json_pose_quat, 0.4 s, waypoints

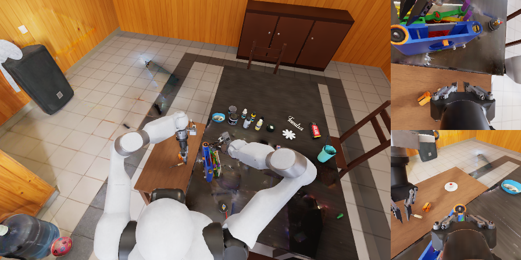R 588 -167 147, 57 43 -70, 60 -80 0, 14. L 484 -23 101, -39 -12 -91, -92 12 38, 17. Camera -119 -62 1162, 63 -1 -77, 1 -100 2
{"right": {"position": [0.588, -0.167, 0.147], "rotation": [0.123, -0.874, -0.292, -0.369], "gripper": 0.014}, "left": {"position": [0.484, -0.023, 0.101], "rotation": [0.189, 0.658, -0.723, -0.090], "gripper": 0.017}}

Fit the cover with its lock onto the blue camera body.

{"right": {"position": [0.591, -0.301, 0.136], "rotation": [0.063, -0.916, -0.181, -0.353], "gripper": 0.012}, "left": {"gripper": 0.018}}
